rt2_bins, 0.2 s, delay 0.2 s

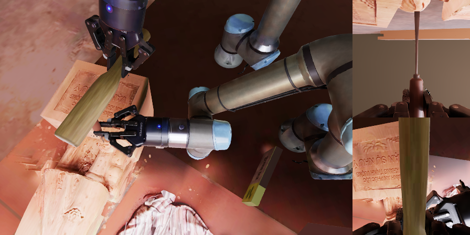R 562 -73 503, 34 4 -94, -53 83 -16, 29. L 667 -22 385, 85 -53 5, 53 85 0, 20. Camera 592 224 878, -19 -33 -92, -86 51 0

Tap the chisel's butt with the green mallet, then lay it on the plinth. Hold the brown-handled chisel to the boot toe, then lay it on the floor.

0 128 128 128 128 128 128 254 128 128 126 128 128 128 254
